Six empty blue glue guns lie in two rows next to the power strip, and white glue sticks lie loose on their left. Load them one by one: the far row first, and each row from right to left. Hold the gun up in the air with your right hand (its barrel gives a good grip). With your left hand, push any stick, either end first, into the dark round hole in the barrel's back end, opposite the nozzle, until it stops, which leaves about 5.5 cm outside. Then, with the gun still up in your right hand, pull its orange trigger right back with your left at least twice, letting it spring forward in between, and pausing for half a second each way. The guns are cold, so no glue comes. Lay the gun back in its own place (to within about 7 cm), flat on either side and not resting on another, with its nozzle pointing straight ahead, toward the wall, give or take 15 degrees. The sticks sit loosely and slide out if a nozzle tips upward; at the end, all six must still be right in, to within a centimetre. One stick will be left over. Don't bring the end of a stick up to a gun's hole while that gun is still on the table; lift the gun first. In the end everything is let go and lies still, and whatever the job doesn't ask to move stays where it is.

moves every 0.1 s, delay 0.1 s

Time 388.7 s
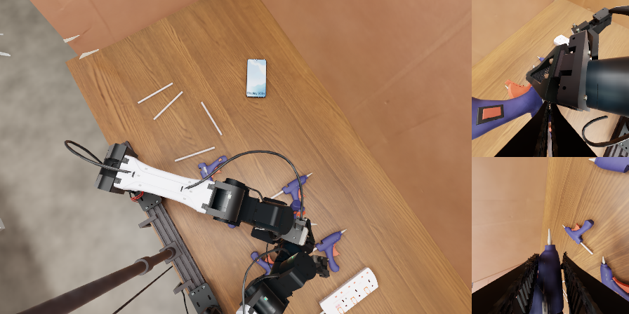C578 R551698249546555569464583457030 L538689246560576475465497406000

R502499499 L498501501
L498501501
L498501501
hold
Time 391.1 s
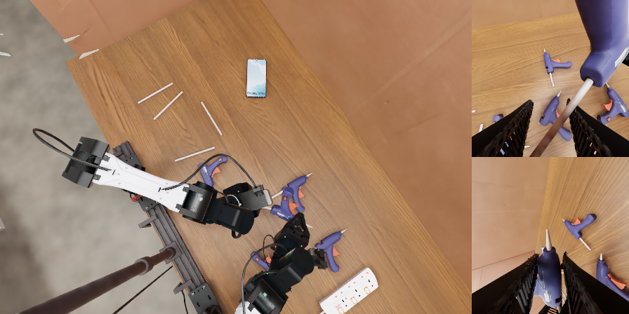C578 R547699252539556573471583452030 L520707267564574520532498405047

R516494486502513502490 L484507571515465496500
R517494485502513502490 L484506571515465496500
R517494485502513502490 L484506571515466496500
R517494485502513502490 L478512582516457495500
R517494485502513502490 L478512581516457495500
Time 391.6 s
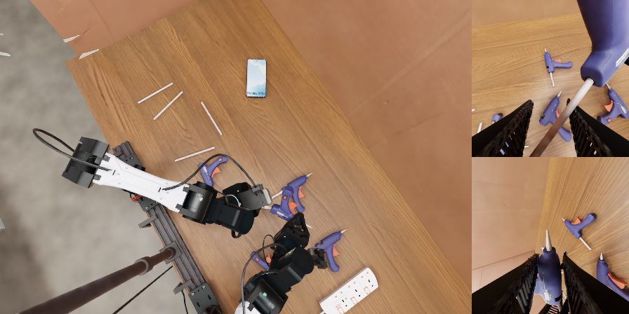C578 R547699252539556573471583452030 L520707267564574520533497406047

R517494485502513502490 L478511581516458496500
R517494485502514501490 L479510581517460496507
R518493484502514501490 L480509580517460496500
R518494484502514501490 L480509580517461496500
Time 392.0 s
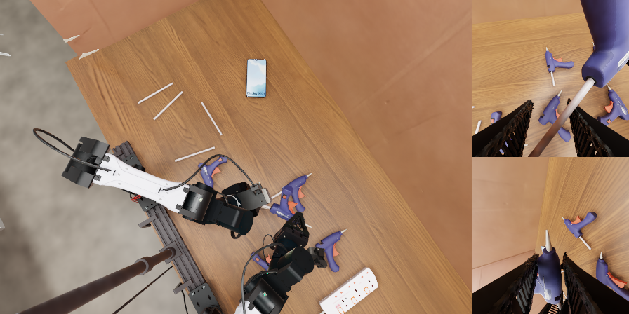C578 R547699253538556574471583452030 L519708267564574521536496407048

R518494484502514501490 L480509580517461496500
R518494484502514502490 L480509580517461496500
R518494483502514502490 L480509580517461496500
R518494484502514502490 L480509579517462496500
R518494484502514502490 L480509579517462496500
R518494484502514502490 L480509579517462496500
R518494483502514501490 L481509579517462496500
R518494483502514501490 L481508579517462496500
R519494483502515502490 L500500500500500500500
R518494483502515502490
R519494483502515501490 L500500504
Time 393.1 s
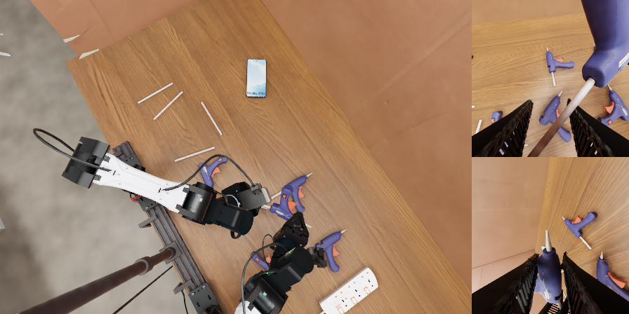C578 R547700252538556573470582452030 L519708267563574521534498406047

R518493485502514500490 L499500506500496499500
R517494487502513500490 L498502506499495499500
R516497488501512501490 L497504507499494500500
R515498489501511501490 L496505507498494500500
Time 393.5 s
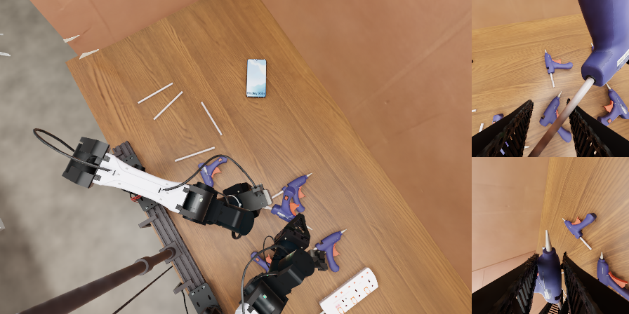C578 R547698251539555573470583453030 L520706267564574521532498405047

R515498490501511501490 L496506507498494500500
R514498490501511501490 L495506507498494500500
R514498490501511500490 L495506507498493500500
R514498490501511500490 L494505509498493500514
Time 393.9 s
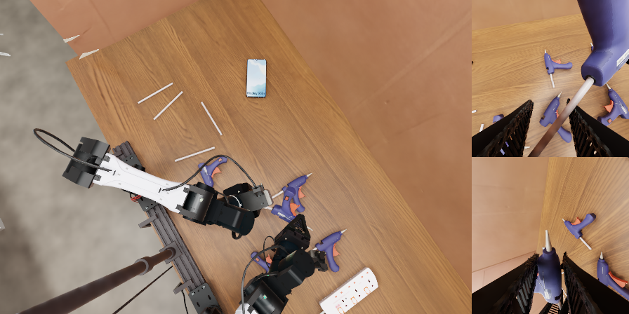C578 R547699251539556573469583454030 L520706267565574521532499405047

R514498490501511500490 L493504510498493500514
R513498492500509500490 L492503510498494500522
R506498497500505500490 L491503505498497501515
R502498501 L490502503497499501522
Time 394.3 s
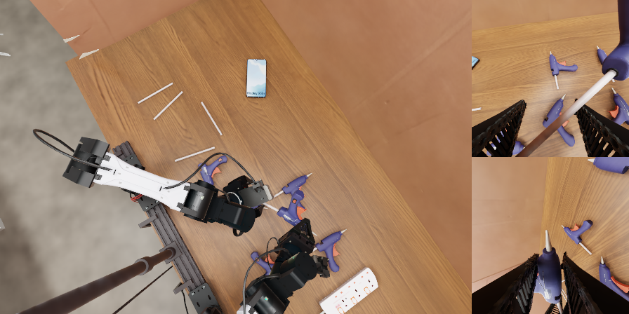C578 R555697246552554566460584463030 L518708271561575526538501408074

R486505511498490499490 L496494500497500498516
R483509513496487500490 L492490498497501497507
R484510512496487499490 L490484495497501497500
R485509511496488499490 L486477492496502496500
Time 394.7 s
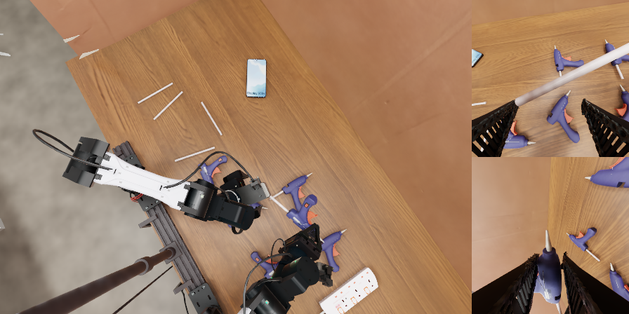C578 R554695246552553567461584463030 L515708272558577527540503408089

R489509508496490500490 L484471489496502495500
R493509504497493500490 L484464486496502494500
R496508502497496500490 L485460484496502493500
R498506501 L489456485496501491500
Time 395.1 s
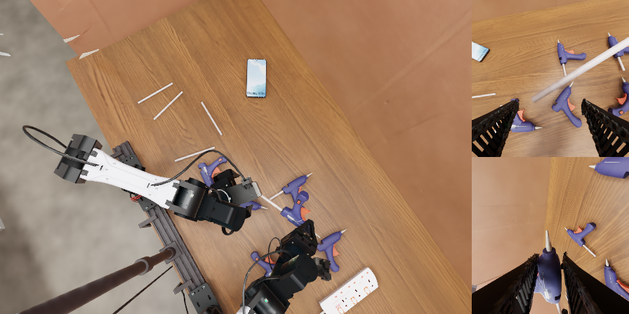C578 R552697248548554569464584459030 L508703271556579527538504408089

R499505500 L489455486496500490500
R500504499 L491459488496500490500
R500503498 L493463489496500490500
R500503498 L498471492496500491500
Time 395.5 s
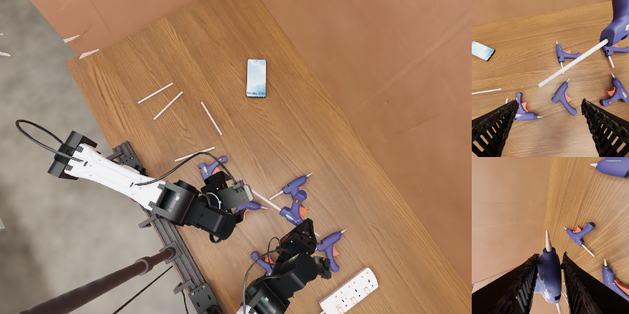C578 R552697248547555569465584458030 L504696269557578526539503408089

R500503499 L501477493497500492500
R500502499 L502481494497500493500
R500502498 L503482493497501493500
R500502499 L503482493497501493500
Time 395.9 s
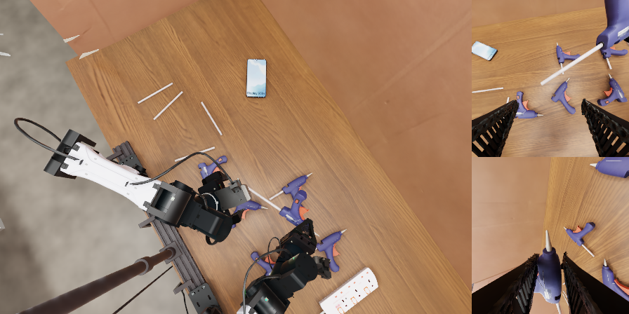C578 R552697248547555569465583458030 L504695269557577527540502408089

L503482493497502493500
L503484495497501493500
L502488497498501495500
L501495498
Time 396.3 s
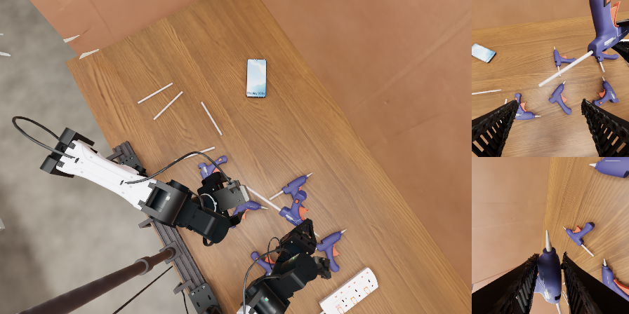C578 R552697248547555569465583458030 L504691267562575524539498408089

hold
hold
hold
hold
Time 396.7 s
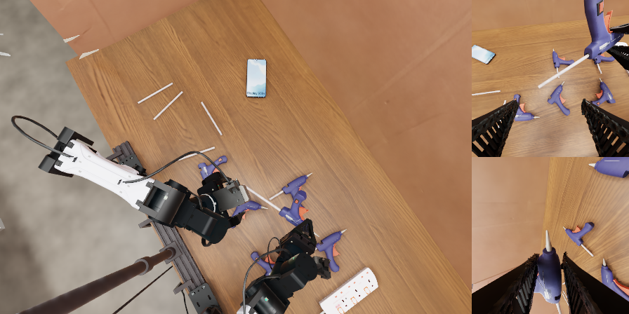C578 R552697248547555569465583458030 L504690267562574524539497408089

L500498499500504499460
L499495499501509499460
R500501501502498502490 L497492498502516498476
R499502502503495504490 L495494497503522499494
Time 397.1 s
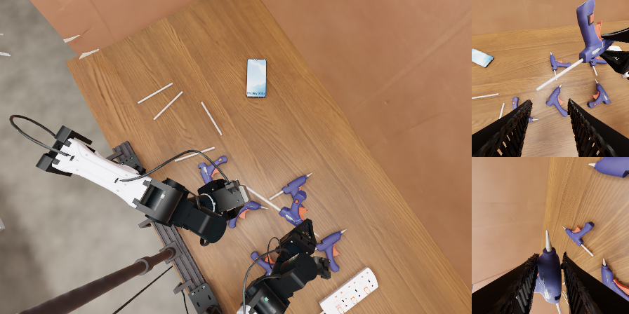C578 R552698248546555569464583457030 L505685266570569518530494405046

R498503503506491507490 L494500497504525501500
R497503505508488509490 L494504496505528503500
R496501506510485510490 L496506492506530503500
R494499508510483509490 L497506489505530503500
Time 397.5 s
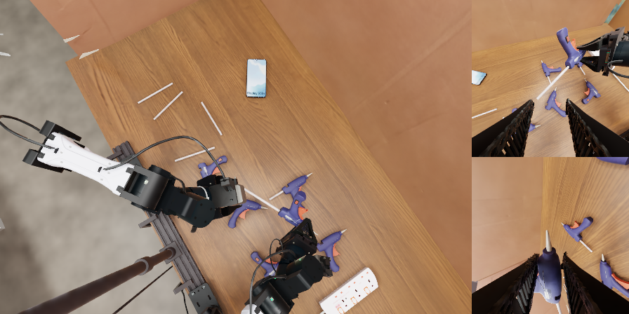C578 R551702249534556575458581459030 L505679266576565503508495400045

R494495508509485506490 L496510489504524504500
R495490508509486504490 L498513489504522503500
R497487508510487503490 L500513488503521502500
R499486508510487503490 L501513489502521502500
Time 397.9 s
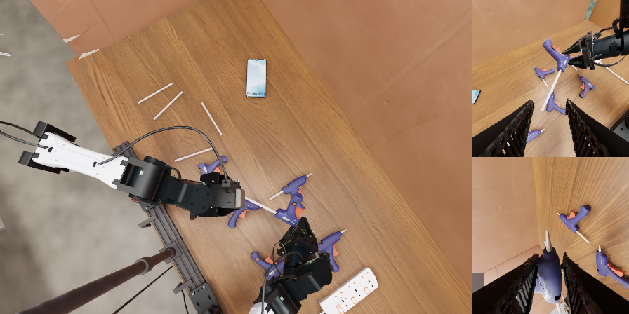C578 R549704250521555581454579458030 L506678265577564493492499400045

R500485508510487502490 L501515489502521503500
R501483508510488501490 L502516488502520502500
R502481507509490499490 L500518489501516503500
R503480506507493497490 L498520492501511505500
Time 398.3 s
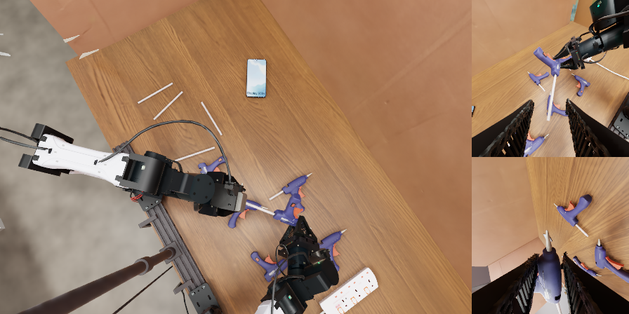C578 R548706251510552585452577458030 L508677263577561482477501403045

R504479505506495496490 L497520494501507506500
R505480504505497496490 L498519496500505506500
R506482503505497496490 L498519497500504506500
R506482503505498496490 L498519497500504506500
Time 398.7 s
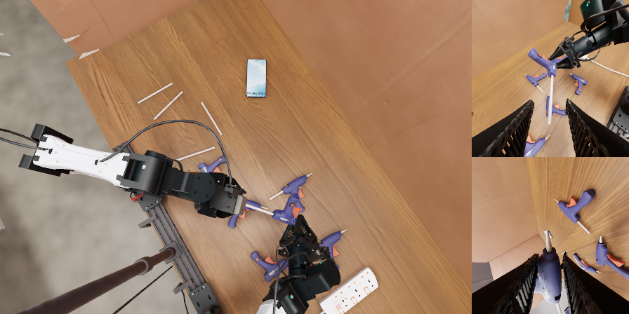C578 R548704252508549587454579460030 L508678262575563479472501404045

R505486502504498496490 L498517498500503505500
R503492501502499498490 L498511499500502503500
R502495500 L499506500
R501497500 L499502500
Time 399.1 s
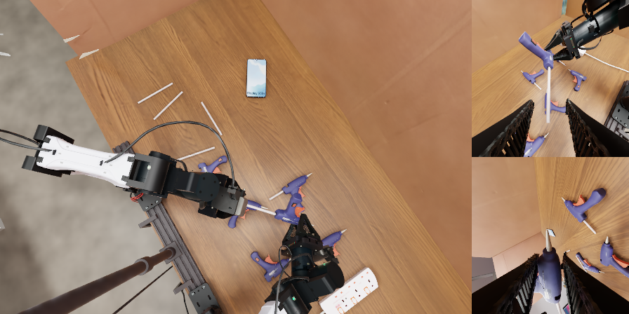C578 R549701252508547588456581461030 L507681261572565477470500405045

L500501501
hold
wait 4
L502505501500499500495
L503511501500499500495
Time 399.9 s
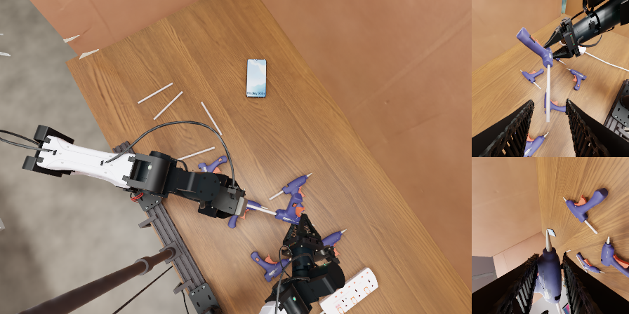C578 R549701252508547588457581461030 L507682261572565477470500405042

L505519501500499500495
L506525502
L506524502
L505522501
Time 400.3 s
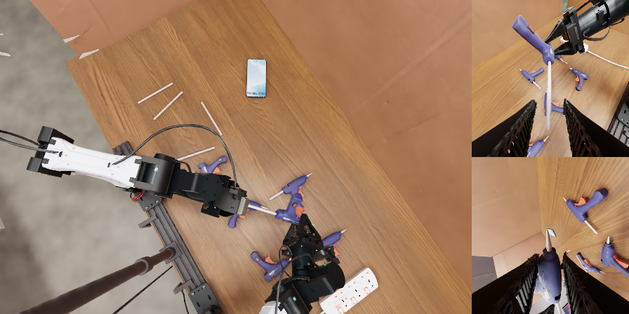C578 R549701252508547588457581461030 L509690262572565478471500404038

L503512500
L501505500
hold
L502499499
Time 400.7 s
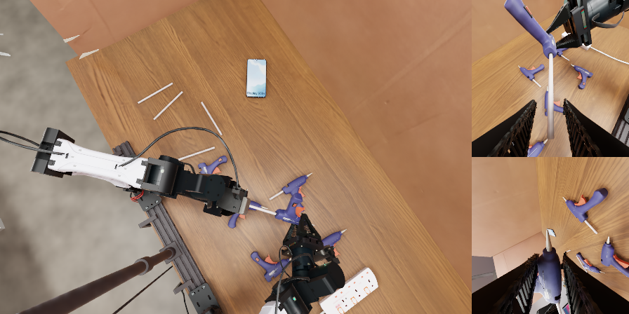C578 R549701252508547588457581461030 L509693262572566478471500404038

L502499499
hold
L500500499500500501495
L500500499500500501495
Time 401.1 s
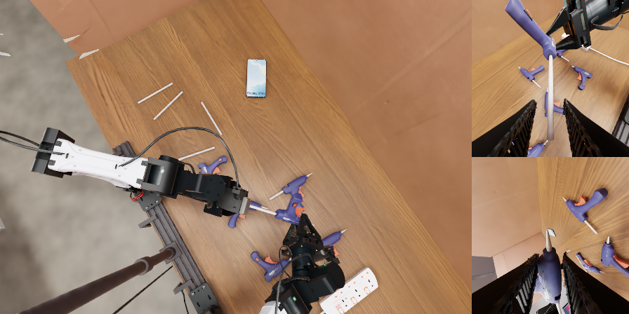C578 R549701252508547588456581461030 L510693262572566478471500404035

L500499500500500500495
L500498500500500500495
L500498500500500500495
L500498500500500500495
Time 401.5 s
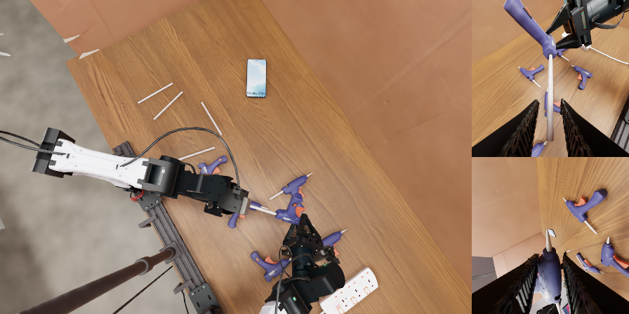C578 R549701252508547588456581461030 L510693262572566478471500404028

L500498500500500500495
L500497500500500500495
L501497500500500499495
L501496499500500499495
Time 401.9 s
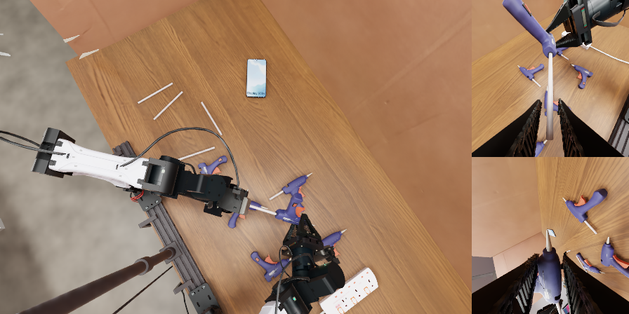C578 R549701252508547588456581461030 L509694262571567478471499404021

L502496499500500499495
L502496499500500499495
L502496499500500499495
L502496500500500499495
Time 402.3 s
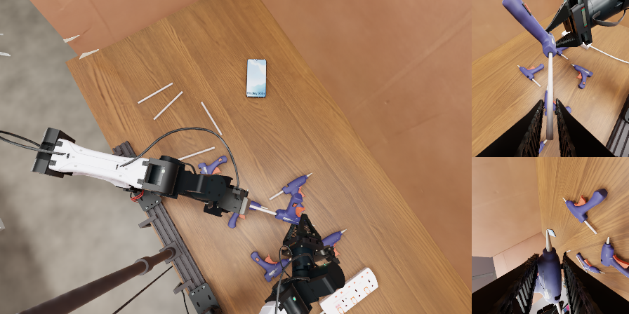C578 R549701252508547588456581461030 L509693262571567478471499404014

L501497500500500499495
L501498500500500499495
L500499500500500500495
L500499500500499500495
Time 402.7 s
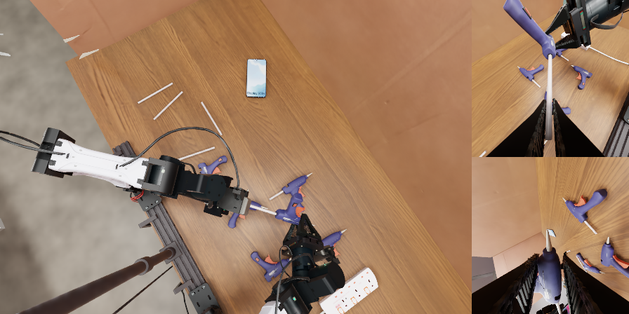C578 R549701252509547588457581461030 L509693262572566478471499404006

L500499500500499499495
L501499501500499499495
L500500501500499500495
L500498501500500502508
L500496501501500503500
L500495501501501505500
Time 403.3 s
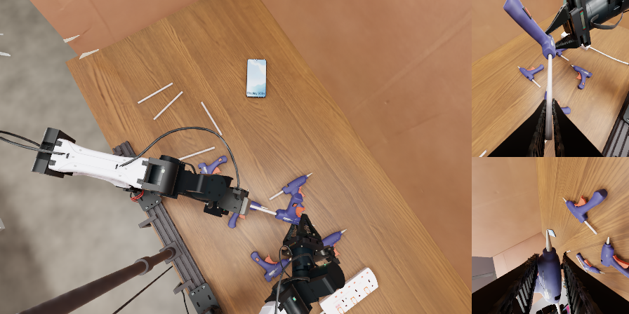C578 R549701252509547588457581461030 L509692262571567478471499404006

L500495501502501505500
L502498501502501504500
L503500501
L505501500
